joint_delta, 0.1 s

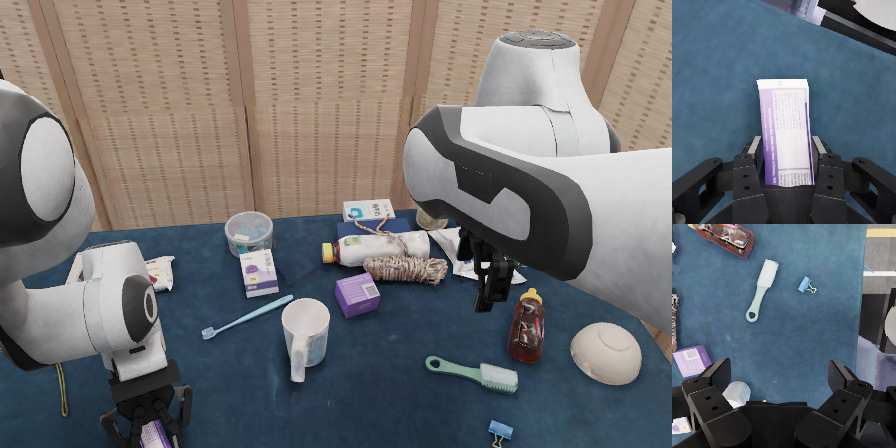R joints 1 -40 1 -153 1 114 44, 335 -241 316, 0 0 -100, -100 -3 0, 85. L joints -5 13 3 -154 -14 135 118, 265 215 24, -51 -14 -85, -44 89 11, 41. Camera -152 -30 850, 75 -4 -66, -5 -100 1

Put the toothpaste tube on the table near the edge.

L501496498487487514501466
